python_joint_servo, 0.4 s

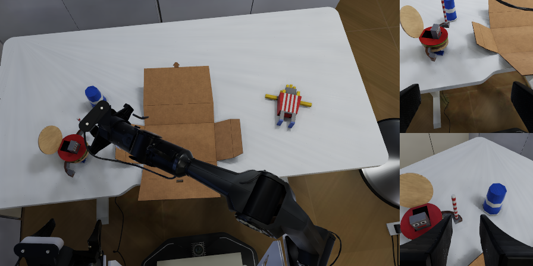R joints 58 122 -104 -19 18 22, 349 228 156, 54 66 -52, 77 -64 0, 30. L joints -3 -1 -29 -5 69 1, 91 264 161, 81 -7 -58, -10 -100 -2, 100. Camera 31 -22 854, 36 -2 -93, -7 -100 -1
right.servo_j([1.011, 2.125, -1.809, -0.334, 0.306, 0.387])
right.gripper.move(0.030)
left.servo_j([-0.048, -0.017, -0.498, -0.080, 1.201, 0.016])
left.gripper.move(0.100)

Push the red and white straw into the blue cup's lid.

right.servo_j([1.030, 2.166, -1.852, -0.348, 0.285, 0.394])
